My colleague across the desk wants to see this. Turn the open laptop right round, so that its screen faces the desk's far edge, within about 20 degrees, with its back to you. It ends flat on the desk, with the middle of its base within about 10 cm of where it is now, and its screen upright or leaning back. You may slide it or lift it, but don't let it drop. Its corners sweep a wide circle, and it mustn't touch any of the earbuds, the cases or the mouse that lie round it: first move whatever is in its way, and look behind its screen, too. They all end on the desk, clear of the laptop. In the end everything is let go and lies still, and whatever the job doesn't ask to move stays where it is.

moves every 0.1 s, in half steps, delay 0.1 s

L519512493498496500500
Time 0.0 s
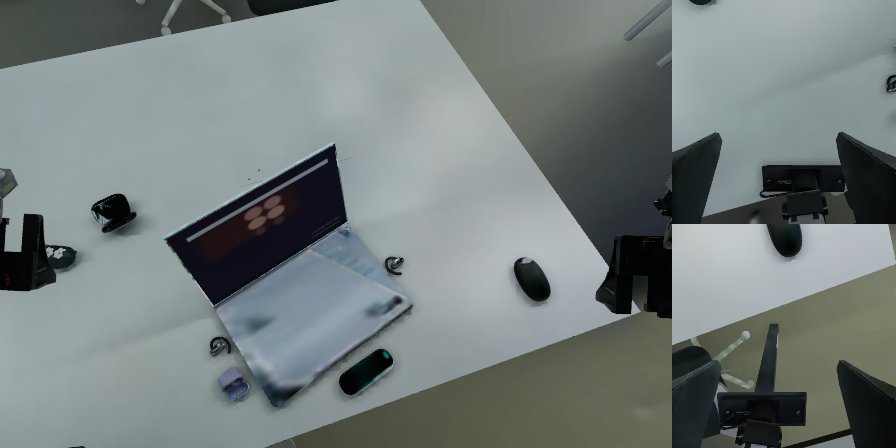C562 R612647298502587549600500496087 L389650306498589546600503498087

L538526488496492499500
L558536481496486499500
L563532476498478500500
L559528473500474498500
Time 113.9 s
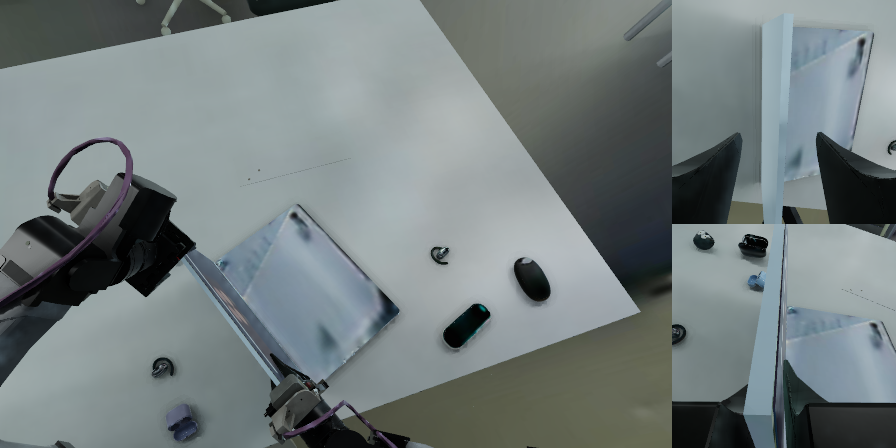C562 R478676280432498573573483567006 L441656316490585551567467567056

R500490478 L518464489489522466500
R500490478 L517476493496542489500
R500490478 L515482494502562512500
R500490478 L512488498508592536500
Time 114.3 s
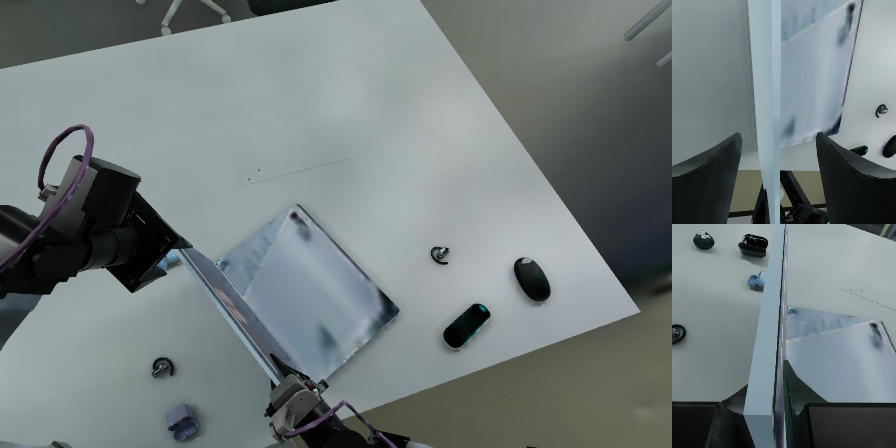C562 R478676280432498573573483567006 L441652314506588547570463561056

R500490478 L510502504512610553500
R500490478 L509514508511626567500
R500490478 L509516508514638573500
R498490477 L506512511518644576500
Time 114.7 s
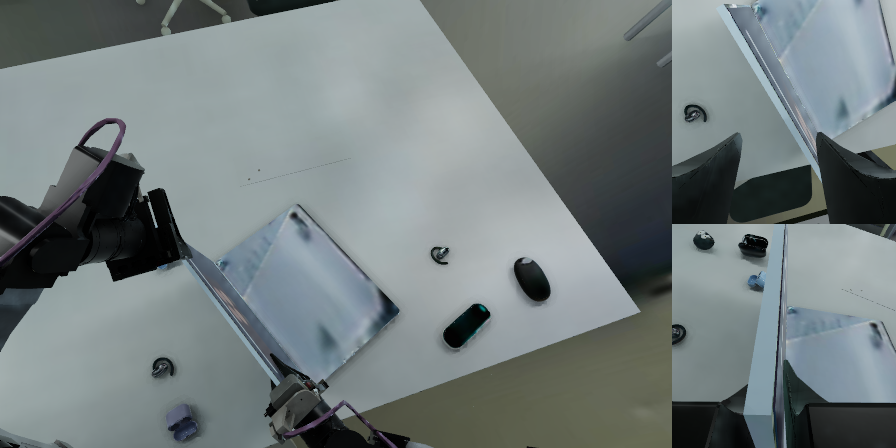C562 R478676280432498573573483567006 L443650313509587549597481516056

R500490478 L500508514519644578500
R500490478 L497508516521644581500
R500490478 L497508518521646583500
R500490478 L499508518521646583500
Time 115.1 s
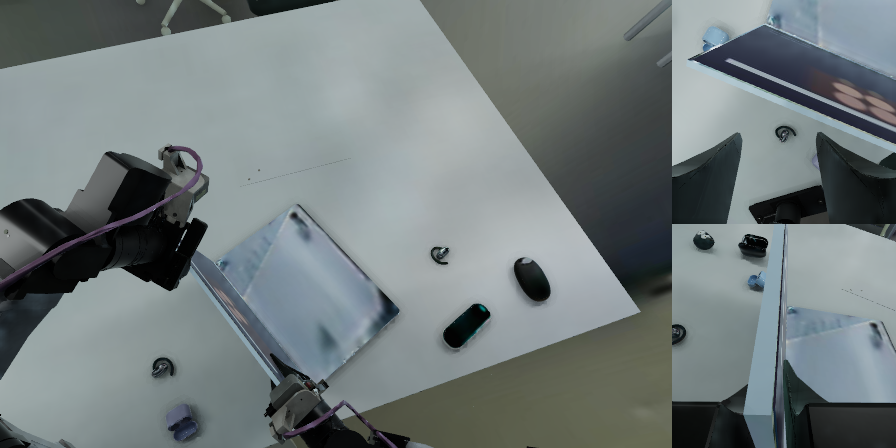C562 R478676280432498573573483567006 L444650312512586549589513456056

R500490478 L499510518521646583500
R500490478 L499506516521644581500
R500490478 L498496512522642577500
R500490478 L500492510521634570500
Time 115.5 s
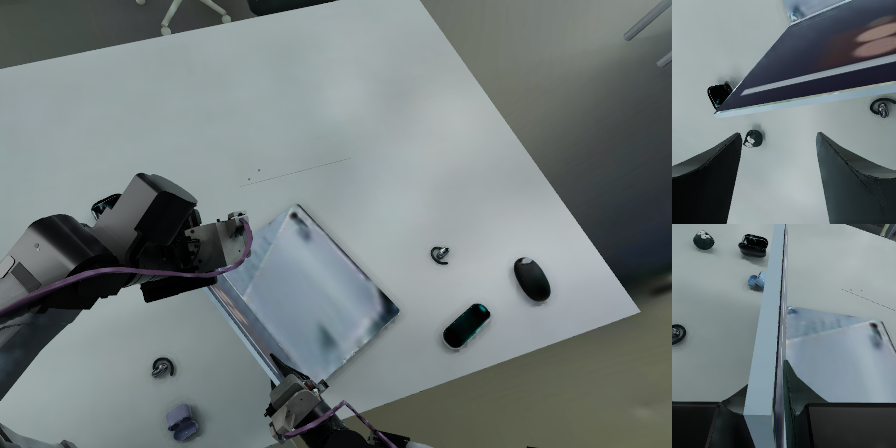C562 R478676280432498573573483567006 L444652312512587548519545413056

R500490478 L504494511519626566500
R500490478 L508498512517610558500
R500490478 L511500510514596551500
R500490478 L511502510508566536500
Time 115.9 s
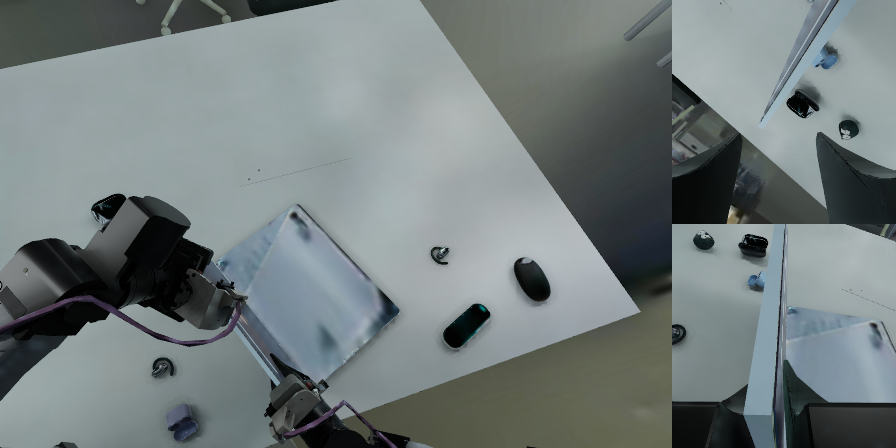C562 R478676280432498573573483567006 L442652312513587548461549422056

R500490478 L513502508505542521500
R500490478 L513504506502524511500
R500490478 L512506504499514504500
R500490478 L510508502500510502500
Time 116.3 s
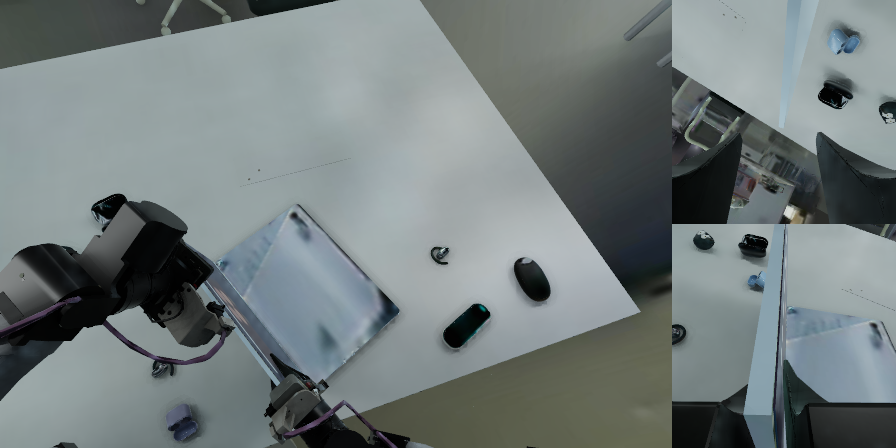C562 R478676280432498573573483567006 L442651313513587548436544437056

R500490478 L510506502500508500500
R500490478 L508506501
R500490478 L506504499
R500490478 L504502499
